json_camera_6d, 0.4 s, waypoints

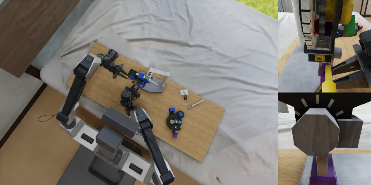R -14 -55 1210, 45 -70 55, 88 46 -13, 24. L -90 -112 1156, 76 51 40, -47 86 -21, 15. Camera 1229, 0 -23 -97
{"right": {"position": [-0.014, -0.055, 1.210], "rotation": [0.161, -0.544, -0.824, 0.880, 0.457, -0.130], "gripper": 0.024}, "left": {"position": [-0.090, -0.112, 1.156], "rotation": [0.449, 0.024, -0.893, -0.465, 0.860, -0.210], "gripper": 0.015}}

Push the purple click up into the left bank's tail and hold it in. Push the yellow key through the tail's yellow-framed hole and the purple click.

{"right": {"position": [-0.014, -0.060, 1.209], "rotation": [0.162, -0.543, -0.824, 0.882, 0.455, -0.126], "gripper": 0.000}, "left": {"position": [-0.090, -0.112, 1.156], "rotation": [0.447, 0.025, -0.894, -0.465, 0.860, -0.208], "gripper": 0.000}}
